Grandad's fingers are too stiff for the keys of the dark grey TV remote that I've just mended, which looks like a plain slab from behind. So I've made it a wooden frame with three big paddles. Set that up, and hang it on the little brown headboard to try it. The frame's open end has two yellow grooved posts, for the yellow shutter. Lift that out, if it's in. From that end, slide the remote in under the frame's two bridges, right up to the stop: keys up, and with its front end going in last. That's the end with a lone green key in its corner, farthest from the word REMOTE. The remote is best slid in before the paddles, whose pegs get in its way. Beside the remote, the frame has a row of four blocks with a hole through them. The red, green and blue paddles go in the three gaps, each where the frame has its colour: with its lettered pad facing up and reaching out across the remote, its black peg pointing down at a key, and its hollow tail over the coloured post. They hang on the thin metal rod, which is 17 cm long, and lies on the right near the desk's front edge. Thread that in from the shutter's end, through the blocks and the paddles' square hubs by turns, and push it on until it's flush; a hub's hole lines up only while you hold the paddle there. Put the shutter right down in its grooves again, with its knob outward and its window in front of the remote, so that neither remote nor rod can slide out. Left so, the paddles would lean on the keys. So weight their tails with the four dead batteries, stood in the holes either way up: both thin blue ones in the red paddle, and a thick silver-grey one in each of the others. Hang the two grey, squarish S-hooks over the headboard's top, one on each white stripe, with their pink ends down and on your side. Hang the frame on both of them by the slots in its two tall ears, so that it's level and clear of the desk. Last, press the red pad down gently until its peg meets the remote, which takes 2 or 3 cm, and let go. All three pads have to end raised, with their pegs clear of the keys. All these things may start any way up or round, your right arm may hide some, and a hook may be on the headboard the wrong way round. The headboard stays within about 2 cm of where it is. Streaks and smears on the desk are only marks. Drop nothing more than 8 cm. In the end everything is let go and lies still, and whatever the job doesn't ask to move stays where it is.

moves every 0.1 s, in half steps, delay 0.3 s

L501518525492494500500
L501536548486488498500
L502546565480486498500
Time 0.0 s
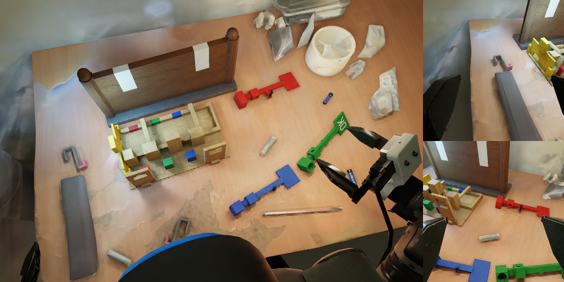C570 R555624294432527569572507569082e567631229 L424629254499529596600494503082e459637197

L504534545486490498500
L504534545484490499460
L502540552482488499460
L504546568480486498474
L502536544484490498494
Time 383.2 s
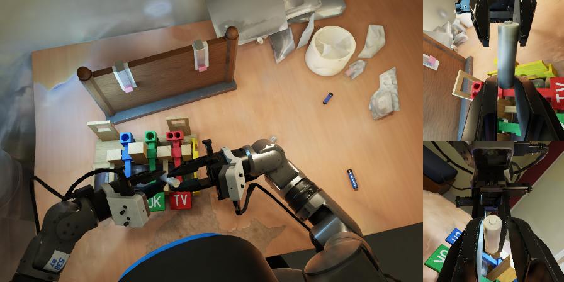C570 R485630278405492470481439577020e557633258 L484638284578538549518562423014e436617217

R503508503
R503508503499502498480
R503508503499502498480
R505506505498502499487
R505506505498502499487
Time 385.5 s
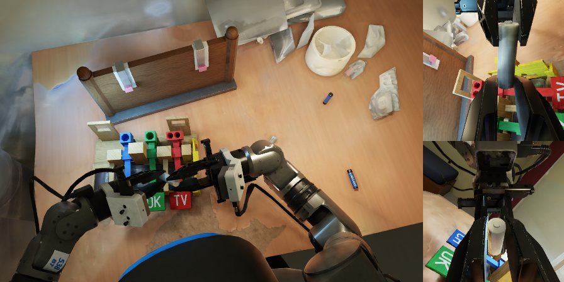C570 R485630277405492469480439577013e557633258 L483638284578538549518562423016e436617217

R498496493
R498496493
R501492517493510496490 L483492493
R506488539484520491490 L469486485
R509482555478528490490 L456478473509500490500
R508478559474530490490 L454474466518502480500
R508480559474530490490 L455474467529502473506
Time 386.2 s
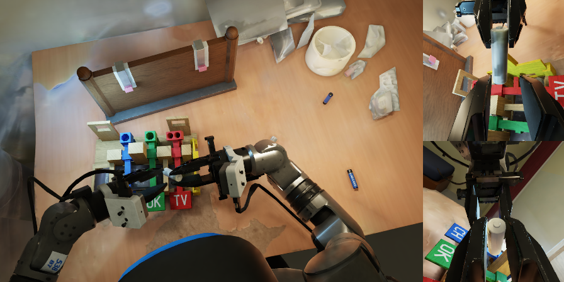C570 R486631281403494476483443581013e558633258 L482638283578538549518562423025e436617216

R505482555474530488490 L462472473533502470505
R500486552474530488490 L475480485524502480500
R493488548474530488490 L487490494513500491500
R484494543474530488490 L496498499
R476496539474530488490
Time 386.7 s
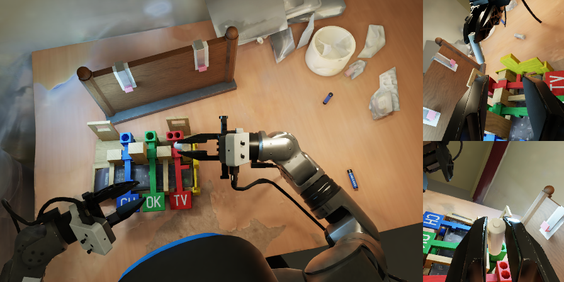C570 R489629295400502501500462592013e562630258 L473634276584518552526569433030e436617210

R468502532474530488490
R459508526474530488490
R451514519475530487490
R446518516473528486490
R443520511475526487490
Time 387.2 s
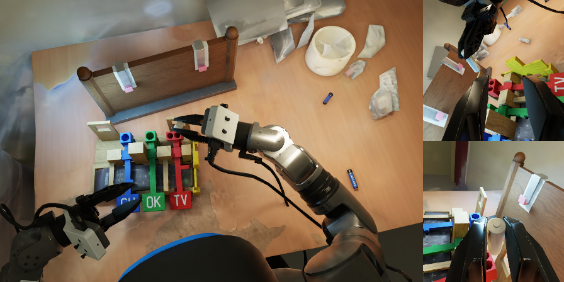C570 R484629306405516528525483595013e559630262 L472632275584514552528571435030e437618210

R450520507479522488490
R460516503484518489490
R475510501491510493490
R475504499493508496490
R475500501495506496490
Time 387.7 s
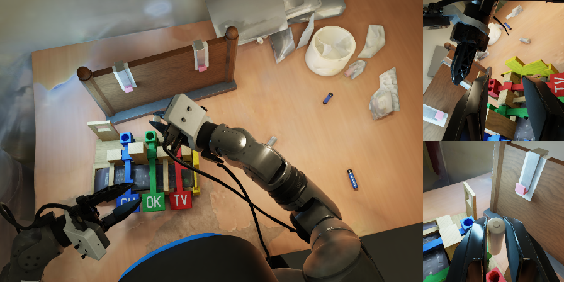C570 R474634310415531543544497590013e547632265 L472633275584514552528571435030e437618210

R471498500494506498490
R477498500497504497490
R478496498498504499490
R480494498500502500490
R480492498500502500490
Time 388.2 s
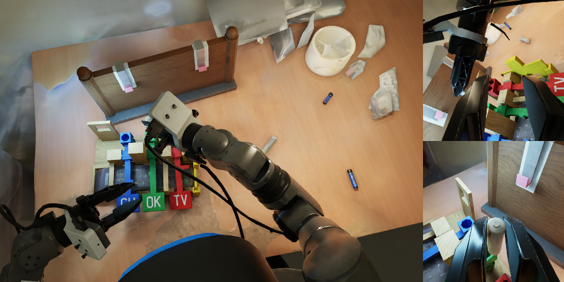C570 R471637311420538547551501586013e541632266 L472633275584514552528571435030e437618210

R480490498500502500490
R480490498500502500490
R484488499
R488486499
R488486497506496502490
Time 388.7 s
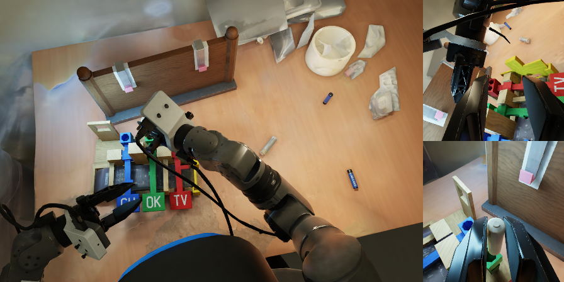C570 R469638312423541549555503584013e537632266 L472633275584514552528571435030e437618210

R488484497506496502490
R488484497505496504490
R487484496505496504490
R487484496505496504490
R487484496505496504490
R487482496505496504490
R487482494505496504490
R487482494505496504490
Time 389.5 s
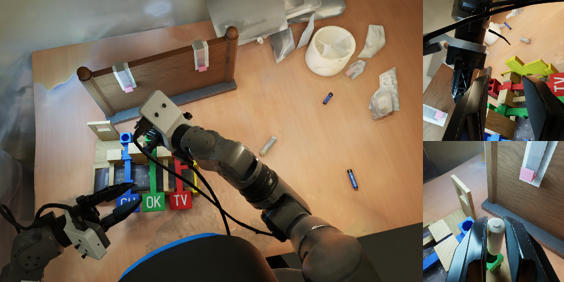C570 R469639312424543549555504583013e536631266 L472633275584514552528571435030e437618210

R487482494505496504490
R487482496505496504490
R487480496505496504490
R489486495505496504490
R491488495
R491488495
R491490495
R491490495
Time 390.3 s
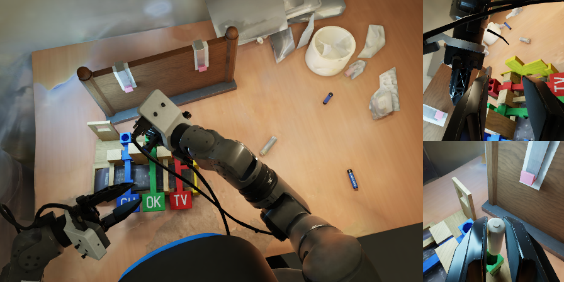C570 R468638312423542549555503583013e536631266 L472633275584515552528571435030e437618210

R491490495
R491490493
R491490493
R493492496
R493494496
R495494496
R494494498
R494494498
R494494498
R494494498
R494494498
R496494499
R496496499
hold
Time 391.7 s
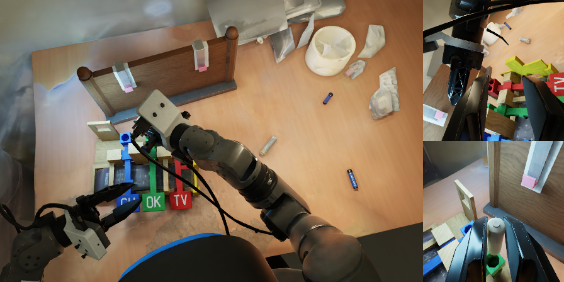C570 R468637312423541549554503584013e536631266 L472633275584515552528571435030e437618210

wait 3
R503504497
R506510493
R509514490
R509512490
R508510494
R505508497
R502508499
